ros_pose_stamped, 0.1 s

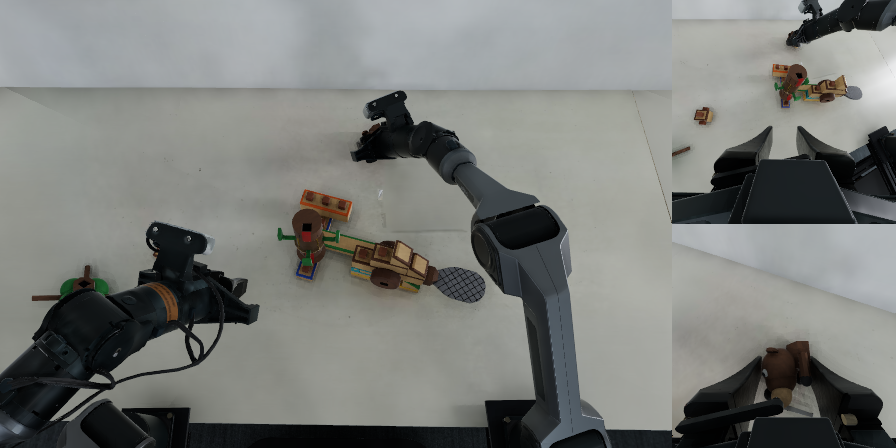R 566 -68 28, 53 38 -76, 47 -87 -11, 55. L 195 151 232, 47 -35 -81, -34 -92 20, 29. Camera 2 2 849, 42 1 -91, 1 -100 0
right_pose: {position: {x: 0.5662, y: -0.0684, z: 0.0280}, orientation: {x: -0.913, y: -0.213, z: -0.322, w: 0.133}}
right_gripper: {position: 0.0551}
left_pose: {position: {x: 0.1945, y: 0.1508, z: 0.2316}, orientation: {x: 0.942, y: -0.139, z: 0.268, w: 0.145}}
left_gripper: {position: 0.0292}

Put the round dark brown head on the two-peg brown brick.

right_pose: {position: {x: 0.5649, y: -0.0684, z: 0.0278}, orientation: {x: -0.912, y: -0.215, z: -0.321, w: 0.137}}
right_gripper: {position: 0.0142}
left_pose: {position: {x: 0.1944, y: 0.1509, z: 0.2317}, orientation: {x: 0.942, y: -0.139, z: 0.268, w: 0.145}}
left_gripper: {position: 0.0295}
